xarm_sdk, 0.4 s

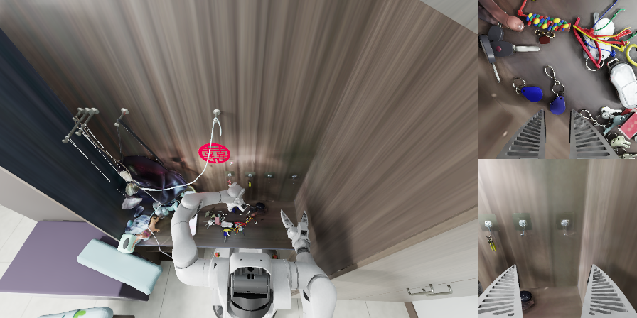R 360 -258 340, 94 0 -34, -1 -100 -3, 119. L 520 106 34, 11 13 -98, -78 62 0, 42. Camera -121 28 1446, 62 2 -79, 3 -100 -1
right.set_servo_cartesian([360.2, -258.4, 339.6, -174.8, -70.2, -5.7])
right.set_gripper_position(840)
left.set_servo_cartesian([519.8, 106.3, 34.4, -179.7, 10.0, -128.5])
left.set_gripper_position(297)

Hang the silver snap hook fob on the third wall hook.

left.set_servo_cartesian([519.9, 105.4, 24.5, -179.9, 9.8, -128.5])
left.set_gripper_position(295)
